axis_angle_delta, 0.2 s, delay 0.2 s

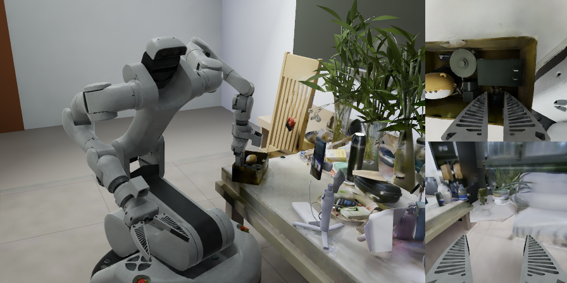R 336 -267 174, 93 -2 -38, -2 -100 0, 119. L -103 474 39, -10 6 -99, 46 -88 -11, 31. Base. Camera 1150 -855 846, -69 64 -34, 68 73 0

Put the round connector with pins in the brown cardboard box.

right position: 0.0 0.0 0.0
left position: 0.2 0.1 -0.1; rotation: 0.38 -0.89 0.26 0.3; gripper: 2.7
base: 0.0 0.0 0.0
